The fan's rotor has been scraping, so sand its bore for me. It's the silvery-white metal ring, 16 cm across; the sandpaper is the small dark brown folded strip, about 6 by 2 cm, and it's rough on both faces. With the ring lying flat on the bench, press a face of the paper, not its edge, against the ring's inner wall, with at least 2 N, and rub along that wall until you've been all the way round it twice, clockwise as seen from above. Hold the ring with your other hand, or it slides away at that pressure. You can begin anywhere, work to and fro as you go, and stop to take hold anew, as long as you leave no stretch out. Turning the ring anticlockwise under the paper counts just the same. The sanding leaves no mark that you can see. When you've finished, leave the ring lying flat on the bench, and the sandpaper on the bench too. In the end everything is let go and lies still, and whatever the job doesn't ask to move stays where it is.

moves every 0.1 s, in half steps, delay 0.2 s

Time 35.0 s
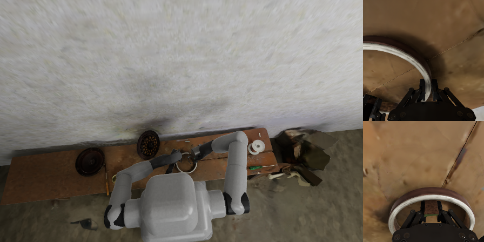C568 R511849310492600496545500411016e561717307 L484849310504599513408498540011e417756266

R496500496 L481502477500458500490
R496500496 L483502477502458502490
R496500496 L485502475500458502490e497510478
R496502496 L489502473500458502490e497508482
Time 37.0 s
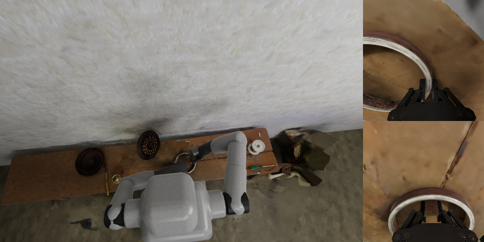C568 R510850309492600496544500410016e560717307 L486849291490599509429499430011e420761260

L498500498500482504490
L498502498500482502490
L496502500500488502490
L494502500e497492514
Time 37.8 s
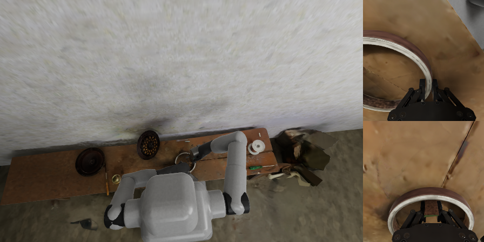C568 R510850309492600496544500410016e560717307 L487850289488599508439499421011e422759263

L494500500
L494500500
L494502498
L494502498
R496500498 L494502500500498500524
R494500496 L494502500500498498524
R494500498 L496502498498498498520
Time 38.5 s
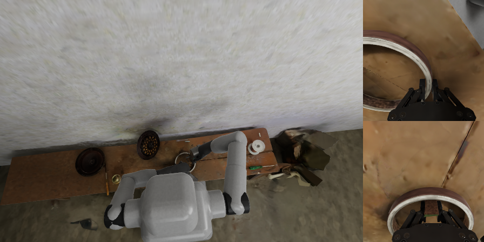C568 R510850309492600496544500410016e560717307 L487850290488599508439499421014e422759263

R492500498500502502490 L504498496498500498505e497484526
R492500498 L496498506500516498500e488472541
R490498499 L485496523504536500500
R490498501 L479500521500540500500
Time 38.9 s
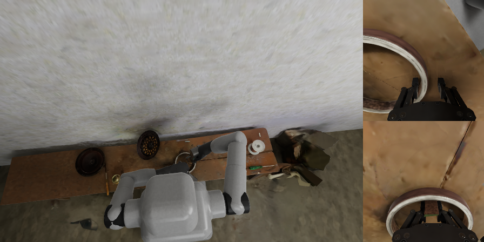C568 R510850309493600496543500410016e560718307 L486850290489599508436499423034e420757265

R492498502 L481502519498540500500
R494498502500498502490 L483502521498538500500e480464539
R496498502 L485500521500538498500e484460543
R498500502500496500490 L484498527500540500500
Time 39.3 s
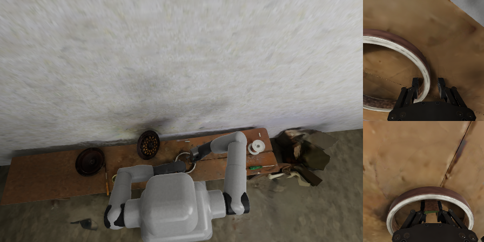C568 R509850309492600496543500410016e560718307 L483850293492599511417499445034e417752271

L483500523498540500500
L489502525500538500500
R502500502500496500490 L487502525500538500500
L493502526498538500500e498464532
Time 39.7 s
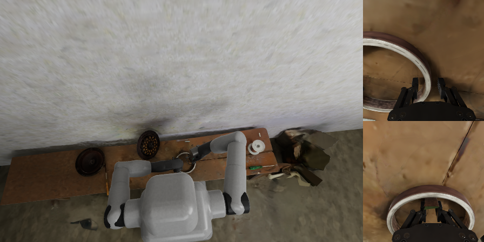C568 R509850309492600496544500410016e560718307 L481850299496599514404500472034e415746278

L490500528498538500500e500464532
L494500530500538500500
R498500502500496500490e490494503 L498500528500538500500
Re490494505 L501500526498538500500
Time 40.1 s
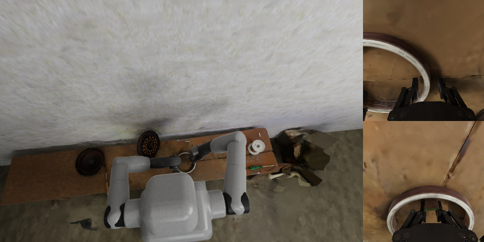C568 R509850309492600496545500411016e559717307 L480850304500599514400500501034e415741282

L503500526498538500500
L505500526498538500500
L507500522498538500500
L509500525498538500500
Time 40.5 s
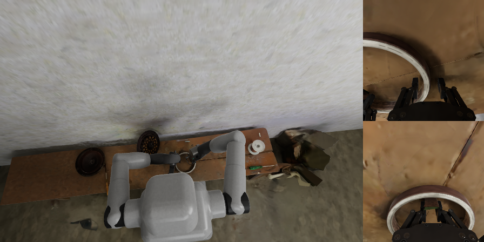C568 R509850309492600496547500412016e558717307 L481850310504599514405499530034e417736286

L509500523498538498500
L511498523498538498500e515488511
L511500521498538500500e518490509
L517500517498536500500
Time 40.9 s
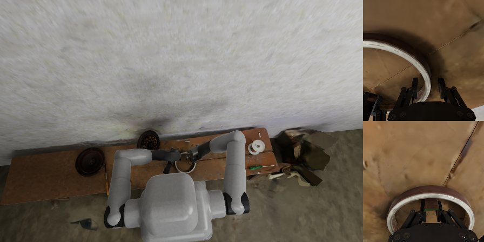C568 R509850309492600496547500412016e558717307 L483850315507599512418499557034e421733289

L519498515498536500500
L517500515498538500500
L517500517498538500500
L517500513498538500500e528492506
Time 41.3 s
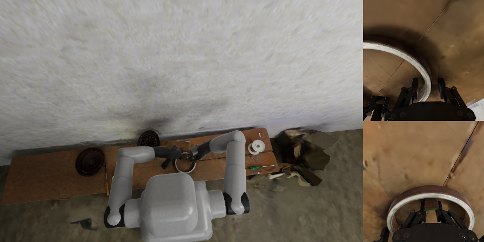C568 R509850309492600496547500412016e558717307 L488850318511599510438499578034e426731291

L519498513498538500500e526498501
L524500505496536500500
L526500503496536500500
L524498507498536500488
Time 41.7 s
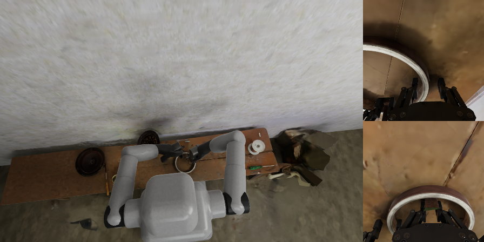C568 R509850309492600496547500412016e558717307 L492850321513599506463499593034e432729293

L522498507498536500488e526502497
L512498503498522500492e506512494
L514500495494514498500
L514500493494520498500
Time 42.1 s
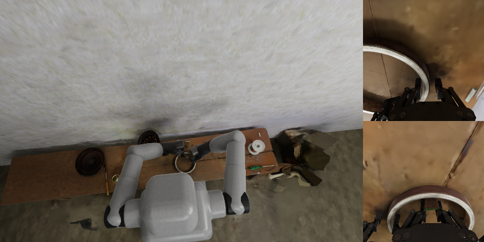C568 R509850309492600496547500412016e558717307 L497850323513599504487497599023e439728293

L514500497498522500500
L508498498498514500500e502512494
L504500496496504500477e494514494
L501502490494496498477
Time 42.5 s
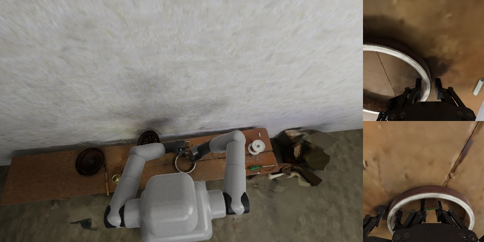C568 R509850309492600496547500412016e558717307 L499850324513599503502497600023e441729292

L496500494496496500487
L496500496496498500490
L496500496496498500490
L498500496498498500490
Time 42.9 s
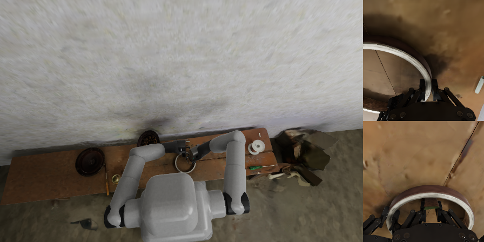C568 R509850309492600496547500412016e558717307 L500850323514599501501499600011e440730291

R504500502
R508500502
R512500505
R512500505
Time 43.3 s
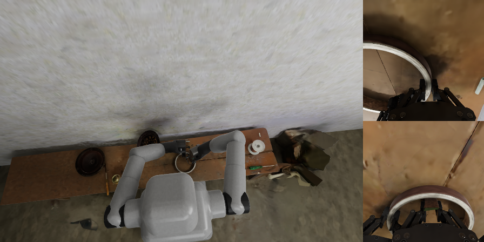C568 R509850310492600496547500412016e558717307 L500850323514599501500499600011e440730291

R512500505 L500500498498500502490
R510502505
R510502507 Le496508496
R508502504 Le494508496
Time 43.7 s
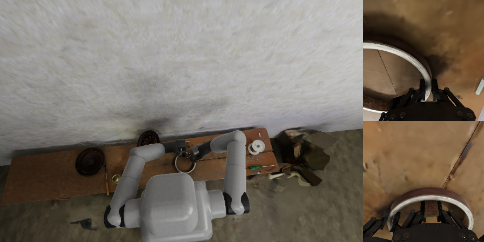C568 R510850310491599495547500412016e559716307 L500850323513599500500500600011e441730291

R510502505
R508500504
R508500504
R508502504
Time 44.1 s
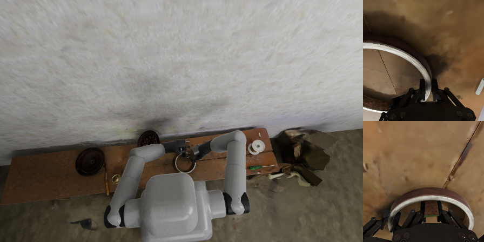C568 R510850310491599495547500412016e559716307 L500850323513599500500500600011e439731291

R508502504
R508500504 L488498499502484500490
R508500504 L476498499506468502490
R506502500 L470500498504462502490
R506502498 L468500498502462500490
R506502496 L466500498500460500490
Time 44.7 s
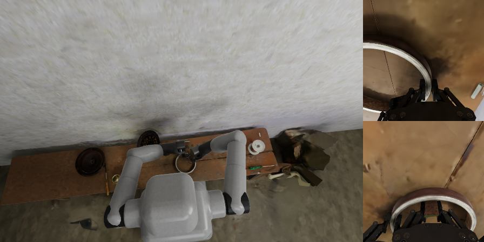C568 R510850311491600496547501412016e559716307 L497849322513599504482498598011e434733290

R506502496 L464502494500460502490
R504502498 L468502490500460502490
R504502496 L468502490500462500490
R504502496 L468502490500462500490
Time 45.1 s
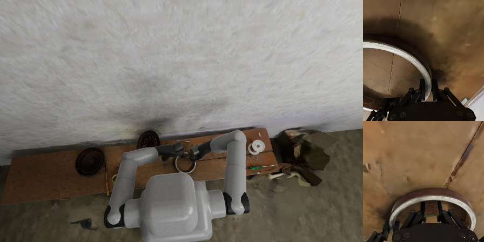C568 R510850311491600496547501412016e559716307 L492849320511599507455498590011e426739286

R504502496500502498490 L466502490500460502490
R504502496 L469502486500460502490
R504502494 L471504484500460502490
R502502496 L471504482500460502490
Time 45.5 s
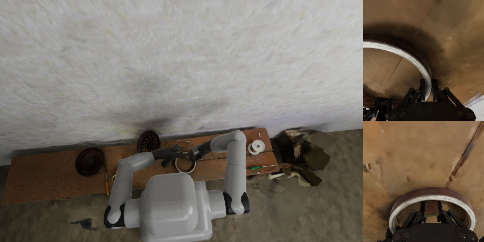C568 R510850310492600496547501411016e559716307 L487849318509599510433498574011e420746279

R502502496 L471502484502460502490e476522469
R502502496 L471502486502460502490e477516473
R502502496498502500490 L471502488504460502490
R504502496 L475502485502460502490
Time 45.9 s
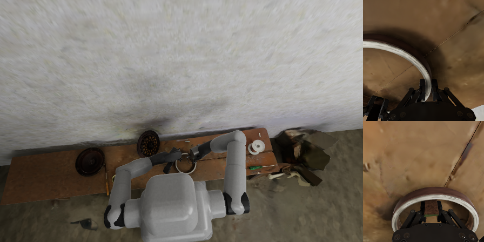C568 R509850310491600496547501411016e559716307 L484849313505599511415499553011e416753271

L477502481502460502490
R502500500 L479502483502460502490
R500500498 L479502483502458502490
R500500498500502498490 L479502485502458502490
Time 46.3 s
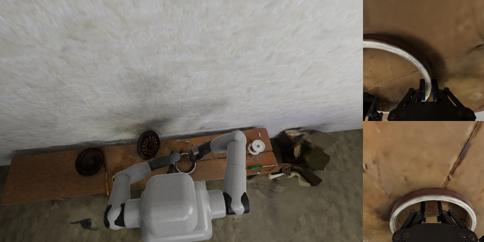C568 R510850310491600496546500411016e559716307 L482850307502599512404499527011e415757265

L481502485502460502490
R500500498 L483502483502460502490
L485502481502458502490
R500502496 L487500483502458504490e501508484
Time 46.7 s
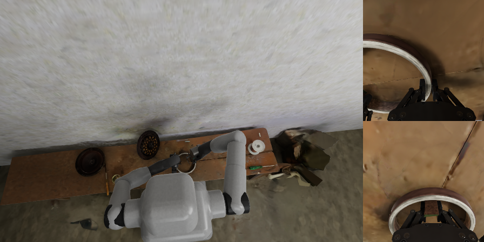C568 R510850310492600496545500411016e559717307 L481850303499599513400499500011e415760258

R500502496500502500490 L489500483502458504490e503506488
L489500487504460504490
L493502484502460502490
R502500500 L497502484502460502490
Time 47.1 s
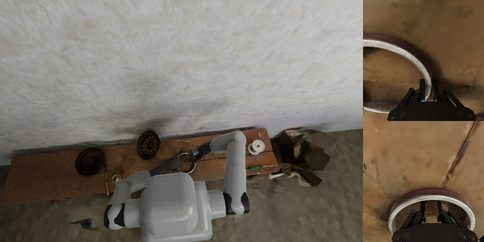C568 R509850309492600496545500411016e559717307 L482850298496599512404499471011e416762255

L497500486502458504490
L492500496502474504490e494488530
R500500498 L488500507504482506490
L490502501504474504490
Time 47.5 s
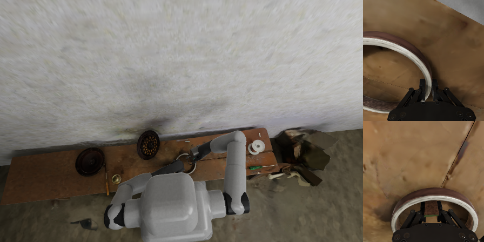C568 R510850309492600496545500410016e559717307 L484849293493599510414499450011e418763254

L492502498502474504490
L488502503502484504490
L488502507502486504490
R502500500 L488502505502484504490e501492518
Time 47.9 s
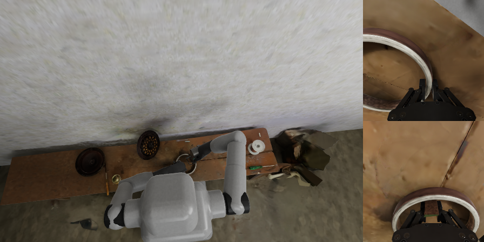C568 R510850309492600496545500411016e559717307 L485849291492599509421499439011e419762257

L490502503502482504490e503490520
L490502505504482506490
R502500500500502500490 L492502504504482504490
L490502505502488504490
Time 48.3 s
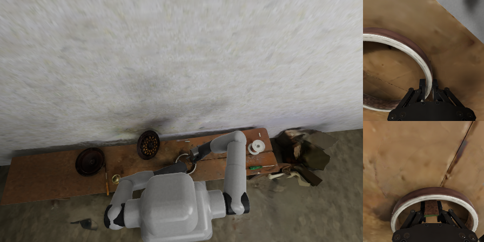C568 R510850309492600496545500411016e559717307 L486849290490599508428499430011e419761259

L490502505500494502490e497494512
L488502507e497494512
L485502511
L485502509
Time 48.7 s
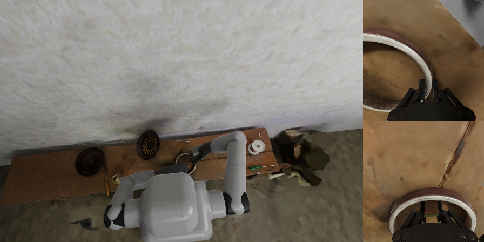C568 R510850308492600496544500410016e560717307 L486849289490599508431499428011e420761260

L485502509
L487502509
L487502509
R496498500 L487502509502498502524
R494498496 L487504509504498500524
R494498496502498502490 L487504509502498500519
R490498495 L500500504e497486526
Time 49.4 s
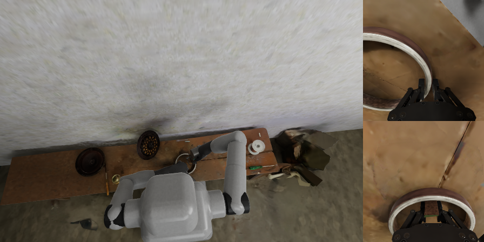C568 R511850308493600496544500410016e560717307 L485850290489599508431499427030e420760261

R488498495 L497498510502516500500e490476539
R488498497 L487498525504536500500
R488498497500496502490 L485500523500540500500
R488498499 L485500521500538500500
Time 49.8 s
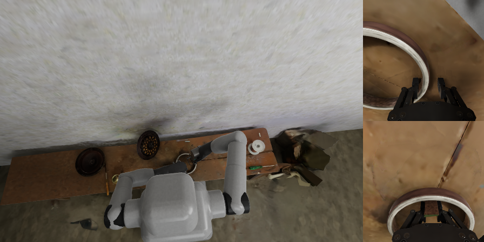C568 R511850308493600497544500410016e560717307 L484850292491599510423499436033e418757265

R490498499 L491500520500540498500e484464543
R494498502500496502490 L491502518500540498500e485460545
R494498502 L491500526502540500500
R498498504500496500490 L493500524500540500500
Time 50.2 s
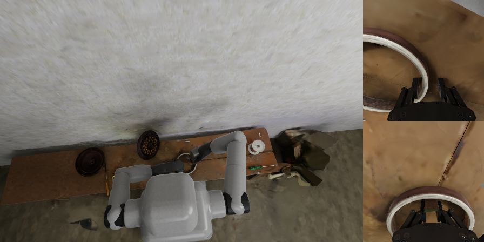C568 R510850308492600496546500411016e559717307 L482850296494599513408500460033e415752271

R500500504500494500490 L495500524500540500500
L492500528500538500500
R500500502500496500490 L494500528498538500500
L494502528500538500500e502466534
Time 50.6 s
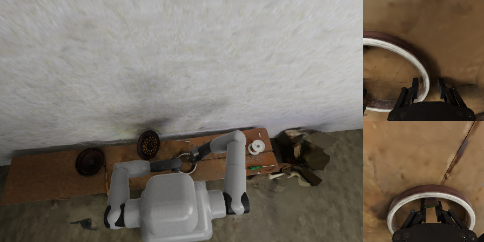C568 R510850308492600496548500412016e559717307 L482850300498599514401500489033e414747277

R498500500500496500490 L498502528500538500500e506466532
R500500500 L503500526500540500500
R500500500500496500490 L504500528500540500500
L507500524498538500500
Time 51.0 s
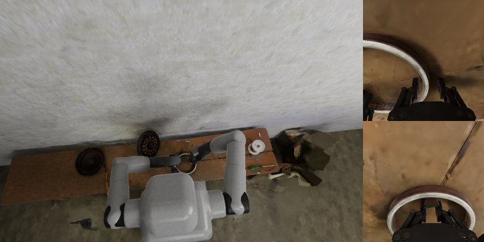C568 R509850308492600496549500413016e558716307 L482850306502599514402499518033e415741282

L509500525498538500500
L509500525500538498500
L511500523500538500500
L511500521498538500500
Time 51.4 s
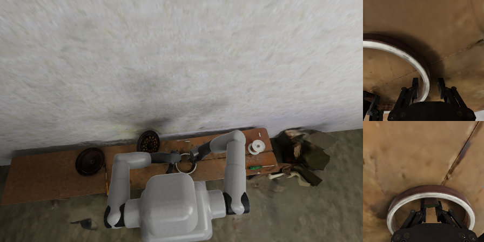C568 R510850308492600496550500414016e558716307 L484850311506599513411500546033e418737286

L517498521498538500500
L513500521498538500500e521488511
L517500517498540500500e524490509
L519500513498536500500
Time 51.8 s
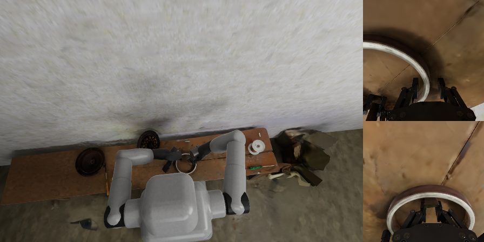C568 R509850308492600496551500414016e558716307 L487850316509599511429499570033e423733289

L523500511498538500500
L519500513498538500500
L517500513498538500500
L519498511498538500500e530492504
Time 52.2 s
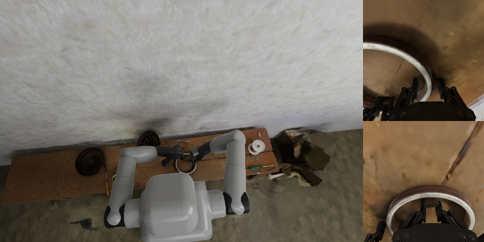C568 R509850308492600496551500414016e558716307 L491850318512599508448499586033e428731291

L524498509500540500489e526498499
L526500501498536498489
L518502495496522498492
L510500501498520500500
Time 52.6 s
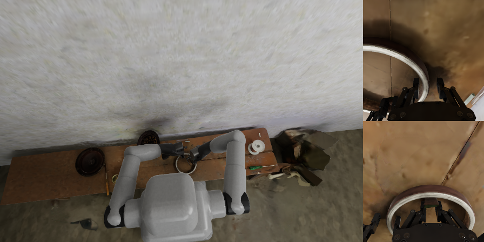C568 R509850308492600496551500414016e558716307 L497850320514599504478499598024e435729292

L510500501498522500500e510506495
L514498499498522500500e508512492
L510500493494510498500
L504500494496504498478
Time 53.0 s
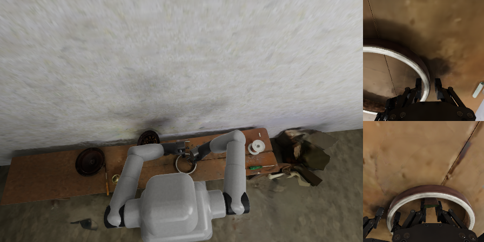C568 R509850308492600496551500414016e558716307 L499850322513599503494498600023e439729292

L502500496498500500478
L500500494498500500488
L498500494496500500490
L498500494496498500490
